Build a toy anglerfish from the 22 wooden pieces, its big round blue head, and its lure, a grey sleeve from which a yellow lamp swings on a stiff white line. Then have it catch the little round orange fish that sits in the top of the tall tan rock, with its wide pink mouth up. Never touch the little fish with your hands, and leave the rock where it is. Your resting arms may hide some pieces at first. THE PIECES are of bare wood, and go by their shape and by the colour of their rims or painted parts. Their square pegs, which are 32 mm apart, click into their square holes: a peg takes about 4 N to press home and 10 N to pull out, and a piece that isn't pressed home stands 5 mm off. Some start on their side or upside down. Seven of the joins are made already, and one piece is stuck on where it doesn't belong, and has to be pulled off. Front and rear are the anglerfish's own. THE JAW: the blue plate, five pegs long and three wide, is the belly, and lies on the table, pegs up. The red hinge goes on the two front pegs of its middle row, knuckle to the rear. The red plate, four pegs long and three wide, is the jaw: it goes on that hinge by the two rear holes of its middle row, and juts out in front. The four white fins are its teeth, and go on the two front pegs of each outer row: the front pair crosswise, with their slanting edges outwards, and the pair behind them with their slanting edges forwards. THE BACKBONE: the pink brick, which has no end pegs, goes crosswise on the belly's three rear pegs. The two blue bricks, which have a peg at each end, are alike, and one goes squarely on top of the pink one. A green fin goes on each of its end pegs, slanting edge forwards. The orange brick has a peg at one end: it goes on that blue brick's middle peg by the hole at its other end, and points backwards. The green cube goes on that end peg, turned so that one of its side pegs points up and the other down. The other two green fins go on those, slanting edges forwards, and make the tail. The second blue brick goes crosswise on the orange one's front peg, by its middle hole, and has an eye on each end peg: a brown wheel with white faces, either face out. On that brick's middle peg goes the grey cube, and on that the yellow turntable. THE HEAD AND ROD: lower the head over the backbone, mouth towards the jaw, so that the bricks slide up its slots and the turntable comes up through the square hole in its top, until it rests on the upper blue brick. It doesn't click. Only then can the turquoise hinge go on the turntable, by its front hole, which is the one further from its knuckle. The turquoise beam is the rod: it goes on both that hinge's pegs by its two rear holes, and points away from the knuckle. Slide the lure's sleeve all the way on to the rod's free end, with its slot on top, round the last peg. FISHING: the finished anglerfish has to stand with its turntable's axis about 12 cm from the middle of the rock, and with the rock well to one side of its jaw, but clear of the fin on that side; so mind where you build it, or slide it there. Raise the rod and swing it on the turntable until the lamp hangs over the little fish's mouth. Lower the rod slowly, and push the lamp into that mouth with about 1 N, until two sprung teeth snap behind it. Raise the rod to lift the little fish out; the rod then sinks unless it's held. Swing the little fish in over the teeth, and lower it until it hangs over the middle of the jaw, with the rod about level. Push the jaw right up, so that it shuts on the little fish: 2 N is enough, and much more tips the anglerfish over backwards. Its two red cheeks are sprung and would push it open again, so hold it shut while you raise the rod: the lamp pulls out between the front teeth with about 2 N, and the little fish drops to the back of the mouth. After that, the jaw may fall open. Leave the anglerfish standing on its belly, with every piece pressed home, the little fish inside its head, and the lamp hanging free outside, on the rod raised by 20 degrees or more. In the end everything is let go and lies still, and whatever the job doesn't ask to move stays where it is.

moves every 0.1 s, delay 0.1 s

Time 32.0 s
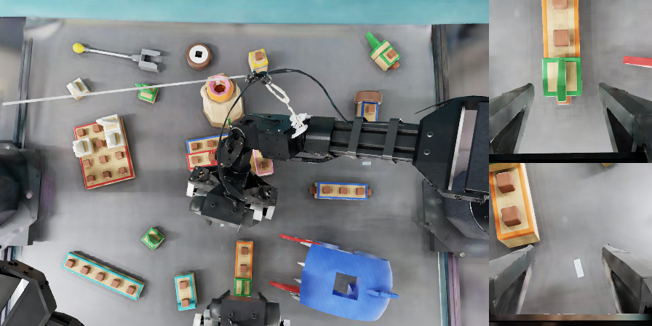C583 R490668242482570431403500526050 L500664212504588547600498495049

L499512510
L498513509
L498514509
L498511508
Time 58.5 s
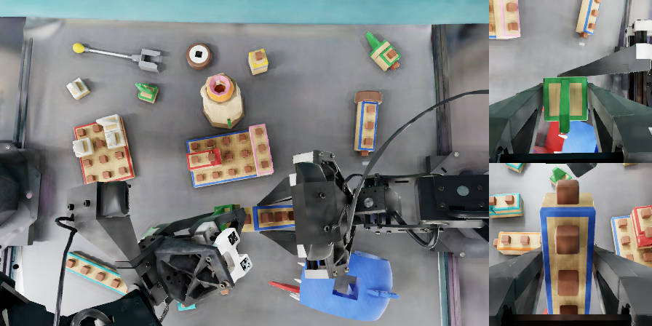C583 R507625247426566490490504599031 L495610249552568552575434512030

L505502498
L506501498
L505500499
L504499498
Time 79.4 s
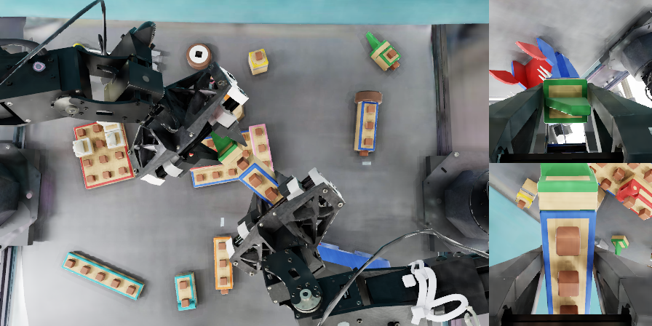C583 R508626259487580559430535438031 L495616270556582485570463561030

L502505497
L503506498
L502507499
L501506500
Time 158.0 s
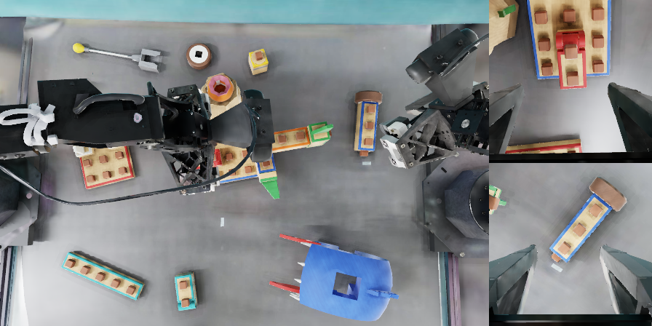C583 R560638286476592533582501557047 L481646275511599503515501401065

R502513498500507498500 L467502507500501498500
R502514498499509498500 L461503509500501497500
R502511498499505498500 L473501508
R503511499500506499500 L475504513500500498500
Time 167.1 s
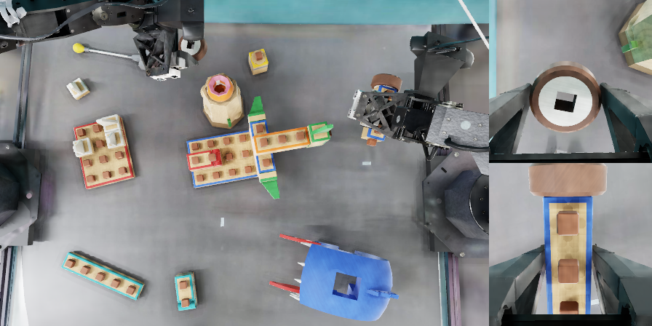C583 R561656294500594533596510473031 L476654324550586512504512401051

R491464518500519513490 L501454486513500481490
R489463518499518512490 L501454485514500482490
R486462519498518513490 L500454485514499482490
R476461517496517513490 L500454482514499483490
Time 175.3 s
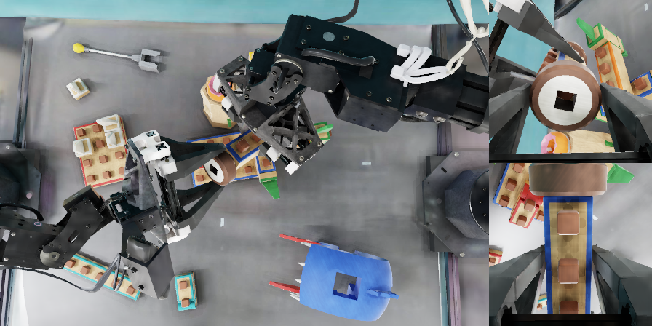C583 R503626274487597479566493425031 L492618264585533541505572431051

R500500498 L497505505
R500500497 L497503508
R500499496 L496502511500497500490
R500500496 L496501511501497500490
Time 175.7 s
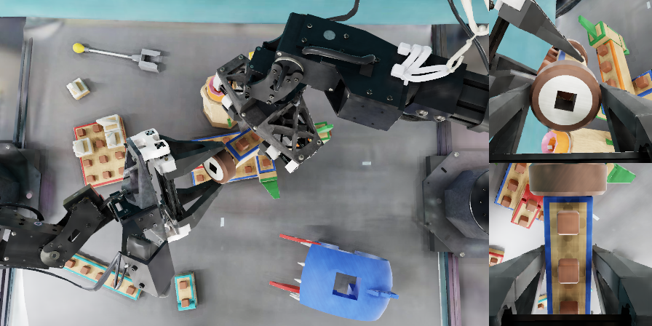C583 R503626274486597479566493425031 L492618265584534542506572431051

R500500496 L497502508501498501490
R500500495 L497503504501499501490
R500500495 L498504502500500501490
R500500495 L498504501
R500500495 L499503499
R500500496 L500502498500501501490
R500500496 L500501498
R500500497 L500502498
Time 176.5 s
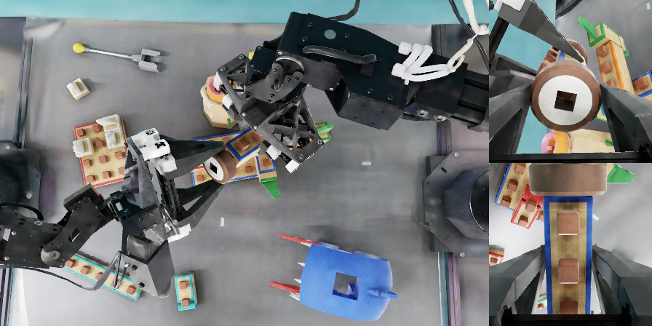C583 R503626274487597479566493425031 L492618265584533542506572430051

R499500498
R499500498
R499500498
R499500498
R499500498
R499500498
R499500498 L499500500
R499500498 L498499500500500500490
R499500498 L499498499
R499500498 L499497498
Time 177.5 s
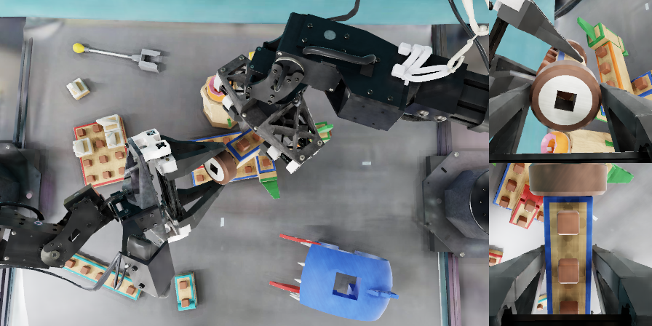C583 R503626274487597479566493425031 L492618265584534542506572430051

R499500498 L498497503501499499490
R499500498 L497496509501497499490
L498497504501499499490
L499497500500500499490
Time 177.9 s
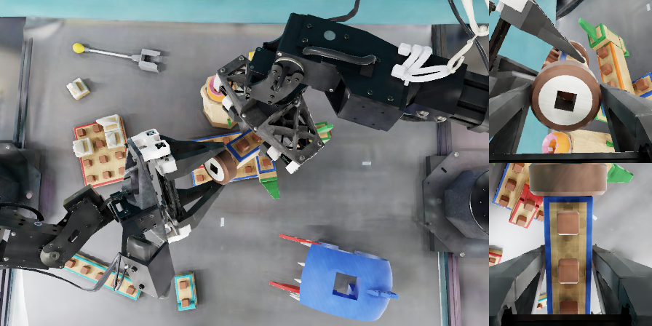C583 R503626274487597479566493425031 L492617265584533542506572431051

L499497499
L498499503
L497499506500498500490
L497500507
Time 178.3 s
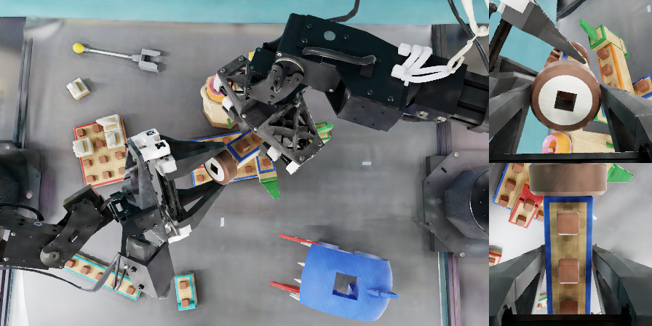C583 R503626274487597479566493425031 L492617265585533542507572430051

L497501505
L498502502500500501490
L499504499
L499504499
L499504500
L499504500
L499503500
L499503500
L499503500
L499503500
L499503500
L499503500
L496501497
L493498494500501501490
L494498495
R500500502 L495498497
R501501504 L496500498
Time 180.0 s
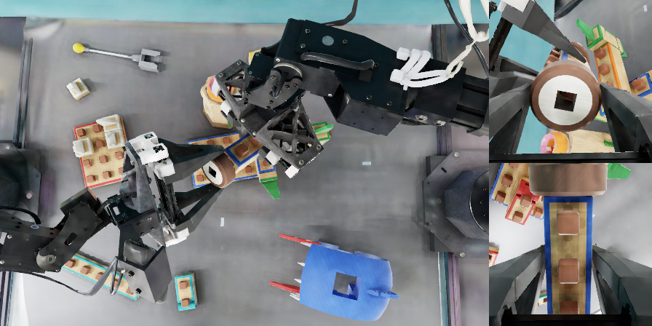C583 R503626272487597479567493426031 L492617264585534541506571430051

R501501504 L496499498
R501501504 L496500498
R501500504 L496500498
R502500504 L497499498
R502500503 L498499497
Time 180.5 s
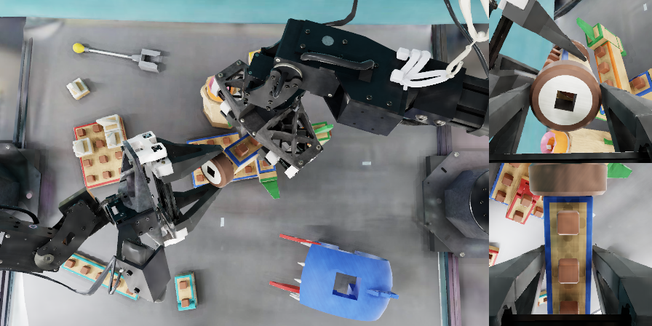C583 R503626272486597479567493426031 L491617264584534541506571430051

R501501503 L499500498
R501501503
R501500503 L500500498
R501500503
R501500502
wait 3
L501501499
L501501498
L501501498
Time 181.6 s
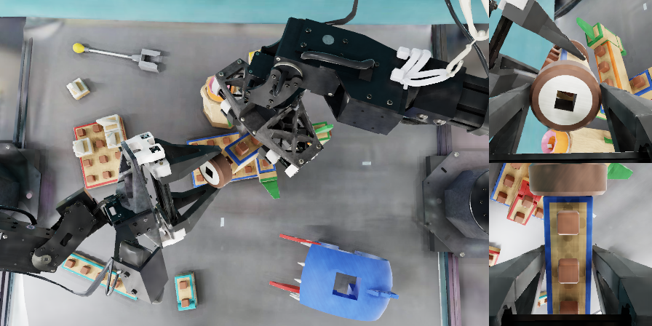C583 R503626273486597479566493426031 L491617263585534541505572430051

L501501498
hold
hold
hold
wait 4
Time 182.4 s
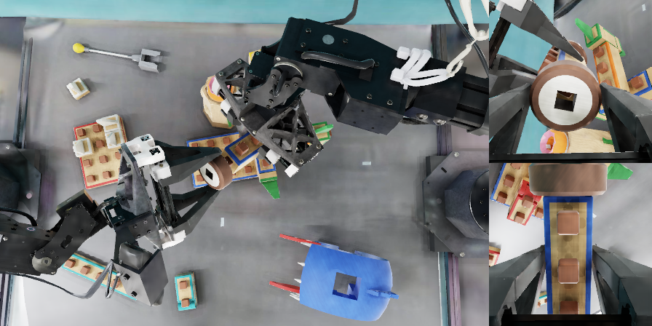C583 R503626273486597479566493426031 L491617263585534541505572430051

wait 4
L500499501
L501499501
L501499502
L502499502
L502499502
L501500503
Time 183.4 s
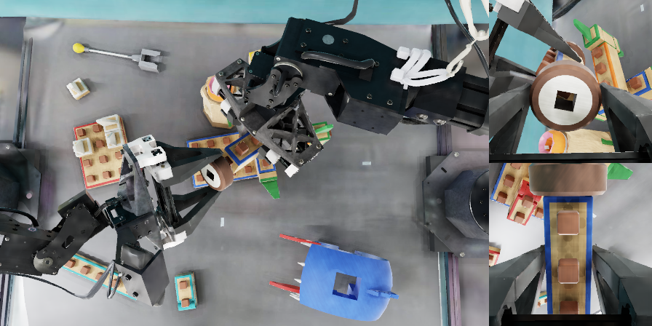C583 R503626273486597479566493426031 L491617263585534541505571430051

L501501504
L502501505
L502501505
L502501506
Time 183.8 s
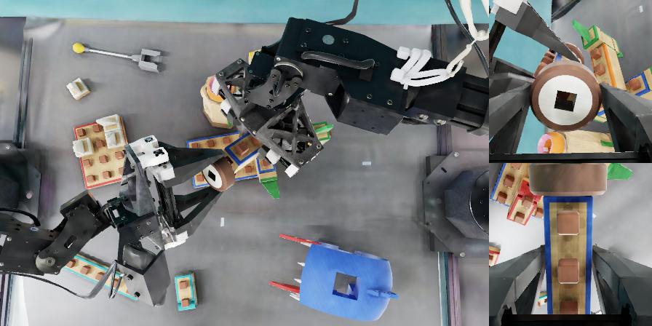C583 R503626273486597479566493426031 L492617263585534540505572430051

L502500505
L501499505
L500499504
L500499504
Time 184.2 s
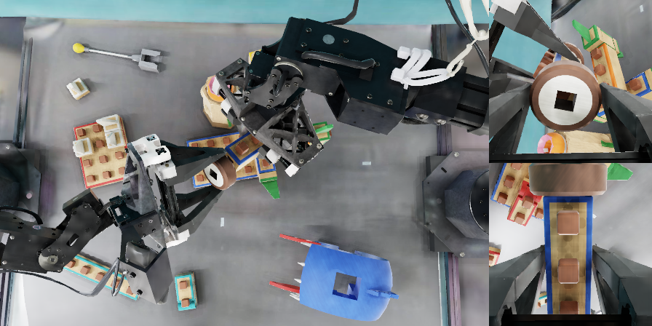C583 R503626273486597479566493425031 L492618263585534540505572430051

L500499504
L500499503
L500499503
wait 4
L499499502501499500490
L499499504
L498499506
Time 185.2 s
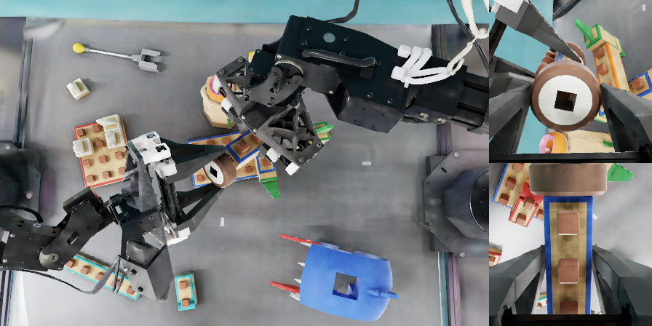C583 R503626273486597479566493425031 L492618264585534541505572430051

L498498506501498500490
L498498507
L498499508
L498498507
L498497507
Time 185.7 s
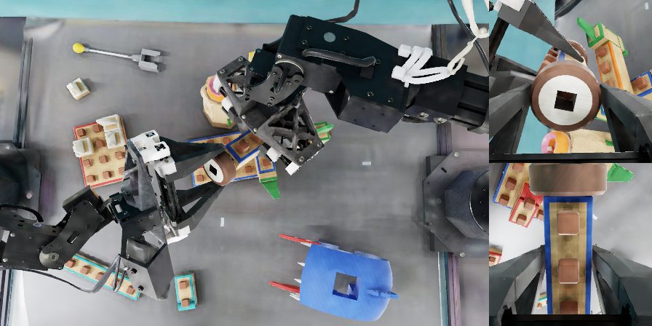C583 R503626274486597479566493425031 L492617264584534542505572431051

L499499506
L499500504
L499501501499500501490
L500502498
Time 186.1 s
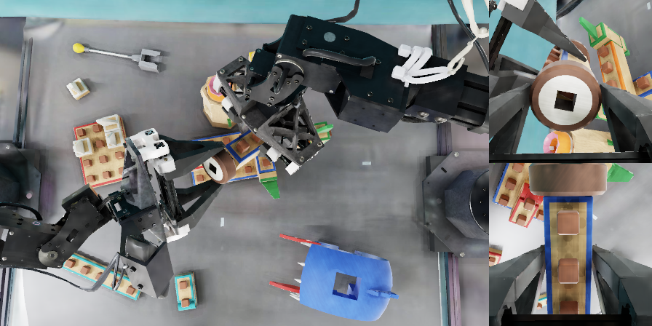C583 R503626274487597479566493425031 L492617265584533542506572431051

L500501498
L500502499
L500502498
hold
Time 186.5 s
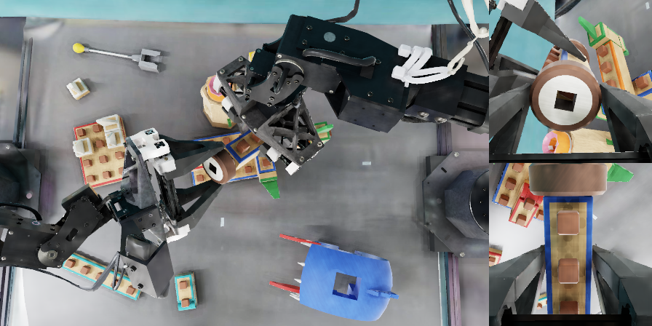C583 R503626274487597479566493425031 L492617265584534542506572430051

L500502498
hold
L500501498
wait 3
L500502497500501500490
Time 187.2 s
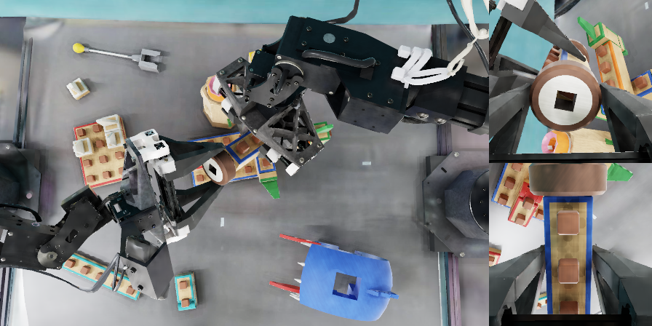C583 R503626273487597479566493425031 L492617265584534542505572430051

L500502494
L500503493500502500490
L500505493
R500500502 L501504492500503501490
R500500503 L501503490500503501490
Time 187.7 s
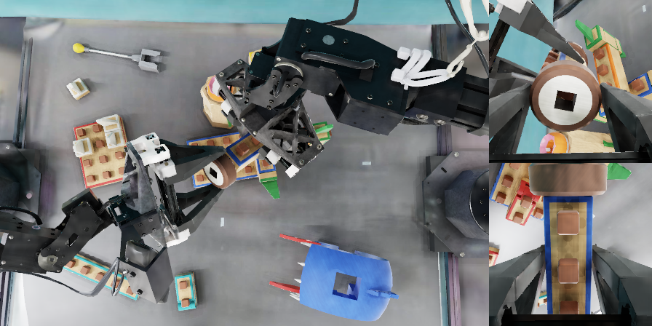C583 R503626273487597479567493426031 L492617263585534541505572430051

R500500503 L500504492
R500499503 L500505493
R501500503 L500503495
R501500503 L499501497
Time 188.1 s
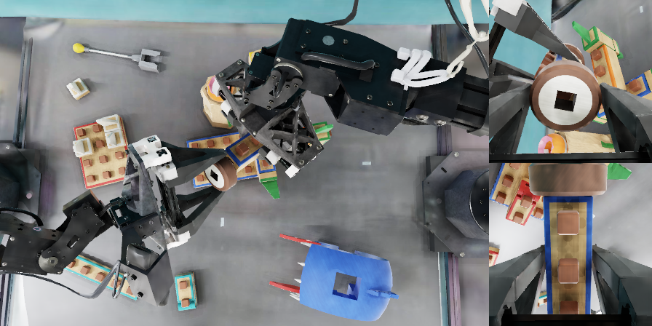C583 R503626273487597479567493426031 L492617263585534540504572431051

R500500502 L499501500500500500490
R500500502 L499501503
R500500502 L499501505500499500490
R500500502 L499501506
L499501505
L499501504
L498501504
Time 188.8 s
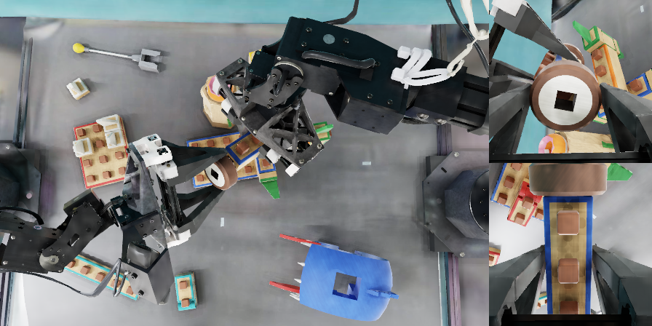C583 R503626273487597479566493425031 L492617263585534541504572431051

L499501503
L498501503
L498501503
L498501503
L499501502
L499500502
L498500502
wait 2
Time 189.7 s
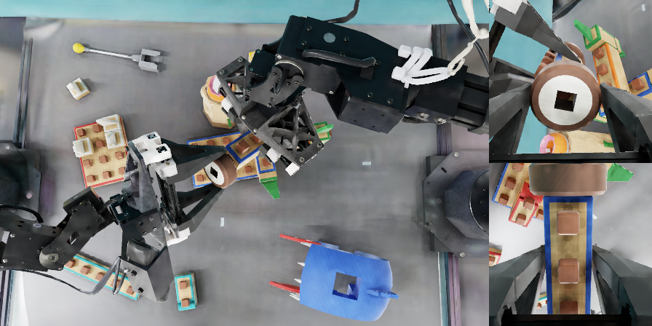C583 R503626273486597479566493425031 L492618264585534541504572431051

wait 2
L498498499501499501490
L495495498502499502490
L496495497
L499494496
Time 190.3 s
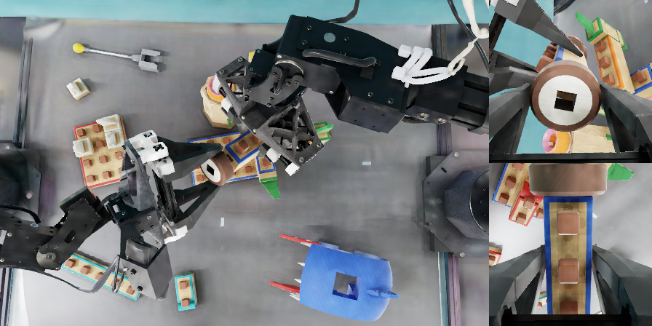C583 R503626273486597479566493425031 L491618265584535542504573432051

L501494494
L502495493
L502494493
L502494493
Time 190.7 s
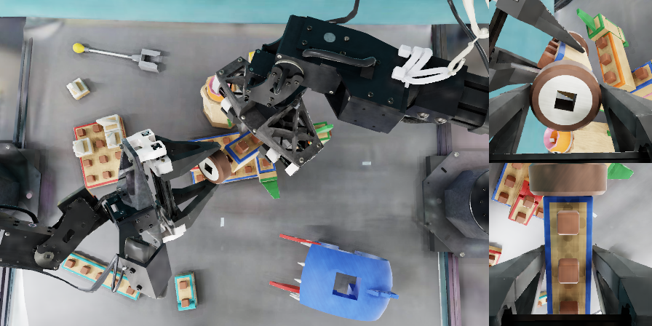C583 R503626273486597479566493425031 L490618265583536543504573432051

L502494494
L502495495
R501500502 L502496496
R501500503 L501498496
